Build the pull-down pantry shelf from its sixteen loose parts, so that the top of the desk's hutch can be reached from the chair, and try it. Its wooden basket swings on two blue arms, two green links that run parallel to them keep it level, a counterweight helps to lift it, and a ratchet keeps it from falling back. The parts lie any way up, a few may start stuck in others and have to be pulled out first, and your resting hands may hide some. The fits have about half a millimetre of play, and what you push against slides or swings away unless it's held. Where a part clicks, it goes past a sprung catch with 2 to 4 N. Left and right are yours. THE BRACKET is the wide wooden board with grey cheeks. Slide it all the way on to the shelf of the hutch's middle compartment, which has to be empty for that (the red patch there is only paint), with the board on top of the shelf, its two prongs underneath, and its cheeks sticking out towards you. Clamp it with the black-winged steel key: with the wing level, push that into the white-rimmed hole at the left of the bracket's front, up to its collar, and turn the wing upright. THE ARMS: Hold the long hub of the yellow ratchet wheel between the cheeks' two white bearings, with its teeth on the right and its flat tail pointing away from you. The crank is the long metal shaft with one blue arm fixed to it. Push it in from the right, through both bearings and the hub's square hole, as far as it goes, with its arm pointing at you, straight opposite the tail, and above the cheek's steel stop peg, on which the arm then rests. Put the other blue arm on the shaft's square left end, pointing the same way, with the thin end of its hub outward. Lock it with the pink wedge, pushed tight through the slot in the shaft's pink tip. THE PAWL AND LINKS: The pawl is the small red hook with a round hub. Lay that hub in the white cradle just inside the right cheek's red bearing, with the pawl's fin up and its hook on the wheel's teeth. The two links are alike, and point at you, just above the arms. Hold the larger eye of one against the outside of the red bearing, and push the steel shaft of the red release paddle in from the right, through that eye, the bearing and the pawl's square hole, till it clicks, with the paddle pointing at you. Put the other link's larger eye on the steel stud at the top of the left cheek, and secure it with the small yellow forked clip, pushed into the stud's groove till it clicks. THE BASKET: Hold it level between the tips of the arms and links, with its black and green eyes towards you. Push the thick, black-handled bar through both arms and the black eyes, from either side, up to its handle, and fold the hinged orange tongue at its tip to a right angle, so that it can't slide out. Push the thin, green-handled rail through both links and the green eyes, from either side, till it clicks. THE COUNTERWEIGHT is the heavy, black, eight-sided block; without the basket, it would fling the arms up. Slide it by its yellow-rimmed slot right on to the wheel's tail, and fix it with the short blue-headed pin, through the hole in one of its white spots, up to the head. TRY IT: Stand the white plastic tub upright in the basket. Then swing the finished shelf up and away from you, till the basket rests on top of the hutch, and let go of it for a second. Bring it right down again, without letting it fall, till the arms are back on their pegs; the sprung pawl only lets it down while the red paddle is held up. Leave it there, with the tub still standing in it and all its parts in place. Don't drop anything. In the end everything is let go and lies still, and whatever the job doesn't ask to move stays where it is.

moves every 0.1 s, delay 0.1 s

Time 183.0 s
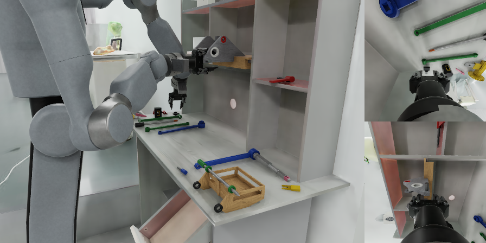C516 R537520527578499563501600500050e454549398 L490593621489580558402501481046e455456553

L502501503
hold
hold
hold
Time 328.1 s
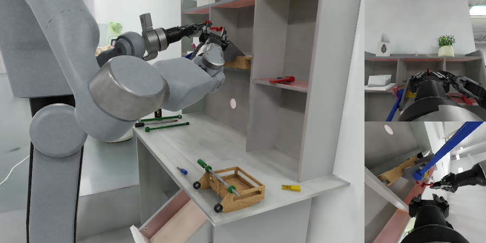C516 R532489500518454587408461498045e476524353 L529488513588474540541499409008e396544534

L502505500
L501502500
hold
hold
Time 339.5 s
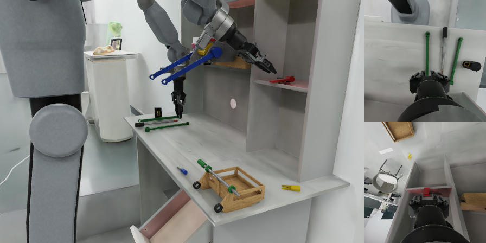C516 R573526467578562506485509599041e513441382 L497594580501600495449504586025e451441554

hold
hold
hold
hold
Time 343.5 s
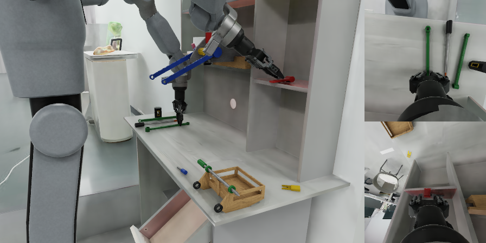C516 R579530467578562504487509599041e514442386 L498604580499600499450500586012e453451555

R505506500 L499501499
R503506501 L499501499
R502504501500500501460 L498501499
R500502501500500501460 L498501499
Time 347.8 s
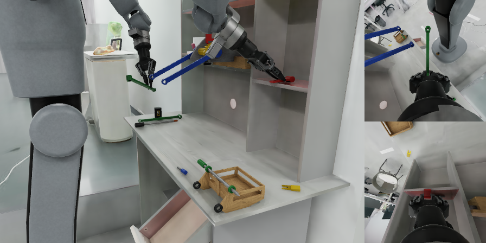C516 R581532467578562505487509599028e514440387 L465551544516589457405526518012e402406563

L498478483495492505490
L496480484495493506490e484496499
L495475480493491508490e480498502
L501477482494492506490
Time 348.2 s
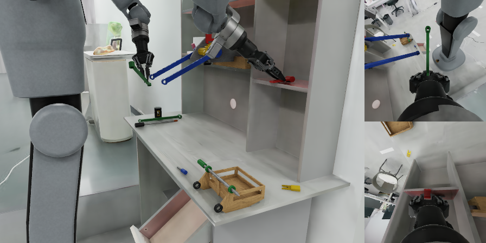C516 R581532467578562505487509599028e514440387 L463543537514587452402518505012e398403561

L501477485495493507490
L500473482494491509490e488496498
L502477488496494506490e485501503
L504476487494493506490
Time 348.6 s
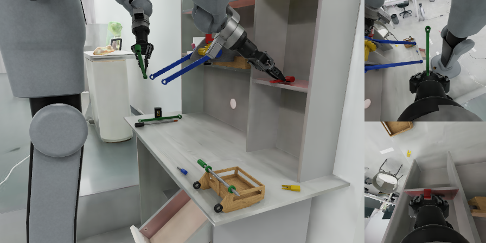C516 R581532467578562505487509599028e514440387 L462533529510584446401506492012e394401560

L504471484493490510490
L505479491496494506490
L506479491495494507490
L506472485492491511490
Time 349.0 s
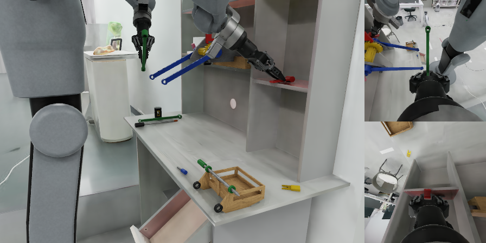C516 R581532467578562505487509599028e514440387 L462522522506578438403490479012e394399558

L510472485492490512490e504500500
L511476486492490512490e506503502
L515482487491490512490
L518487488491491512490
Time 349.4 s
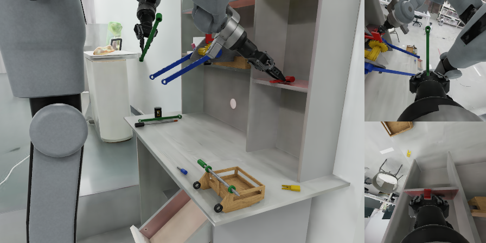C516 R581532467578562505487509599028e514440387 L465512516502571430409472469012e397400558

L521493488491491512490
L523497488491491512490
L523501488491491513490e524519511
L524502489491490512490e522523513
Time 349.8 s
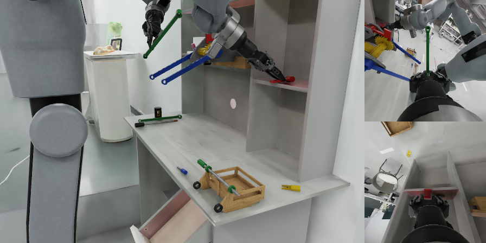C516 R581532467578562505487509599028e514440387 L474510509499559420424447462012e409405560

L524501488490490511490
L523502487490491512490
L522502486489491512490
L521501486489491511490e511526515
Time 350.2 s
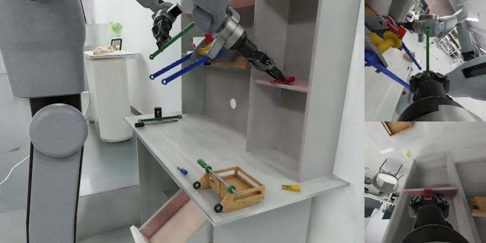C516 R581532467578562505487509599028e514440387 L483510502502546411441429462012e417414564

R495494498 L519499486489490511490e505527517
R490487496 L519496485488490511490
R484487493 L517496484489490511490
R481487491 L516497484489490510490e503518509
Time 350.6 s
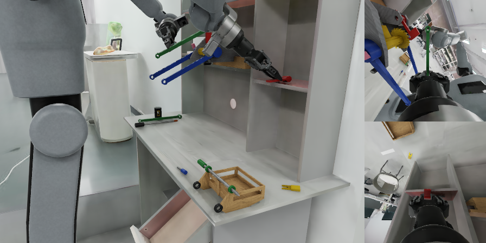C516 R577531465577563504487510599028e513439386 L490509496508533406457416467012e421422568

R477491491 L513495483488490510490e500518510
R476492491 L512494483487490510490
R476491492 L512494483488490509490
R477490492501500500490e493485494 L512495484488489509490
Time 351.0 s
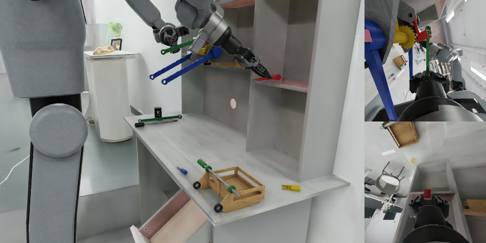C516 R567529461577563504487510599028e511436382 L496507489519518403475406478012e422428571

R479481501502499503490e491480494 L511495485488489509490
R482472510502497504490 L511495485488489508490
R488465520503494504490 L508496491491491506490
R490464523504493504490 L503498497494494505490
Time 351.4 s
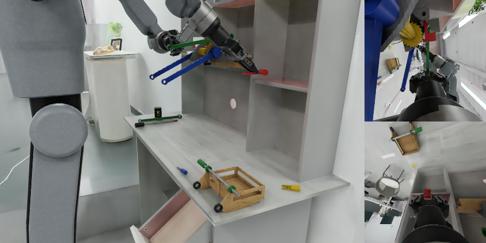C516 R557524461572569506483509598028e508430379 L502504483534505406489401491012e423432573

R493465522504494502490 L504497500495495503490
R493465522505492499490e490486491 L500499506497497502490
R492465522505490497490e489488487 L496500513e486506509
R492467518504490497490 L496499515499499500490e485506509
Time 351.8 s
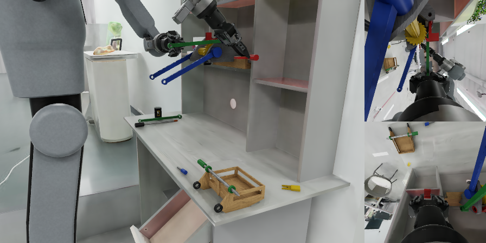C516 R551512470568571519470504595028e505425374 L501504485538501408494400497012e421434574

R493473517504492497490 L500499509
R496477516504495496490 L501500503
R496481515503496496490 L501500502
R497484512502497497490 L501499502
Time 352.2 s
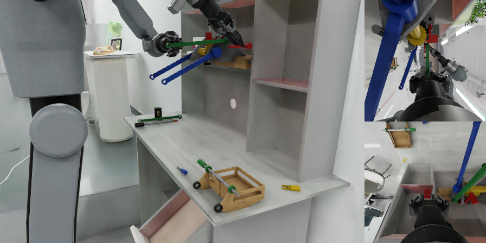C516 R548506475568569527462502592028e503424372 L501504487539500408494400498012e418435576

R498487511502498497490
R499490511
R500492510
R501493509
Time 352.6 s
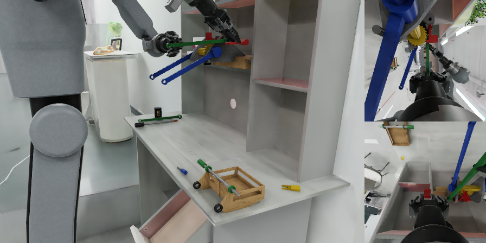C516 R546504479568567529459502591028e503422374 L501504487539500408494400498012e418435576

R501493508
R501493508
R501493508
R502493506
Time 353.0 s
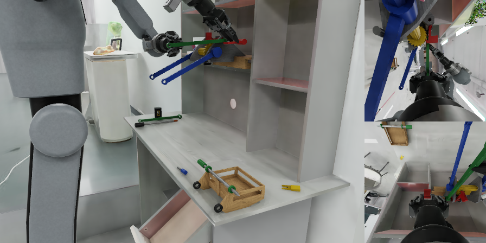C516 R545503481568567529459502591028e503422376 L501503487539500408494400498012e418435576

R503493504
R503493503
R503494503
R503494503
R503494502
R503494502
R503494503
R503493503
R503493502
R503494502
R503494503
R503493503
R503493502
R503494502
R503494503
R503493503
R503493502
R503494502
R503494503
R503493503
R503493502
R503494502
R503494503
R503493503
R503493502
R503493502 L499500502
R503493502 L497500504
R503492502 L496500505
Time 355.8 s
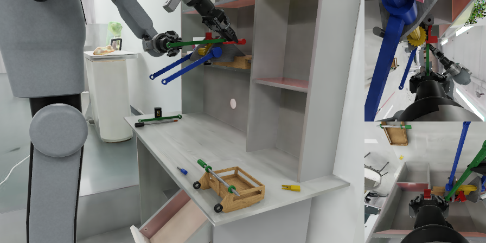C516 R545503481568567529459502591028e503422377 L501503488539500408494400498012e417435576

R503492502 L498500503
R502494501
R502495501
R502495502
R502495502
R502495501
R502495501
R502495502
R502495502
R502495501
R502495501
R502495501
R502495501
R502495501
